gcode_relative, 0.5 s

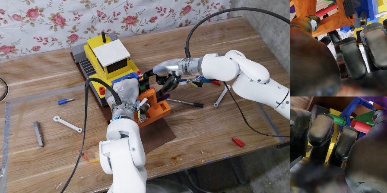R 536 -74 187, -15 70 -70, -98 -20 1, 31, tips 51 -133 243, 52 -175 242, 48 -134 149, 70 -130 139, 78 -143 115. L 480 -25 256, 32 -43 -84, 93 31 20, 18, tips -23 143 236, -24 169 236, -7 147 143, 14 148 139, 24 161 123. Camera 64 92 893, 54 -16 -83, -29 -96 0

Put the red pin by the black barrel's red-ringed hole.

T1 G91 G1 X-0.2 Y0.3 Z-0.3 A0.0 B0.0 C0.0 S34.0
T2 G91 G1 X0.3 Y-0.1 Z0.5 A0.0 B0.0 C0.0 S0.0
